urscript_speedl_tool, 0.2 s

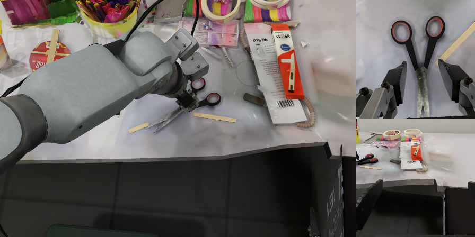R 286 975 235, -7 30 95, 100 3 6, 100. L 20 1073 489, 25 95 19, 62 0 -78, 38. Camera 1113, 0 92 38, 100 0 0

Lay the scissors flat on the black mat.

speedl(in_tool([0.000, 0.000, 0.000, 0.00, 0.00, 0.00]), a=5) # right
rq_move(0) # right
speedl(in_tool([-0.024, -0.007, 0.056, -0.01, 0.01, 0.04]), a=5) # left
rq_move(157) # left
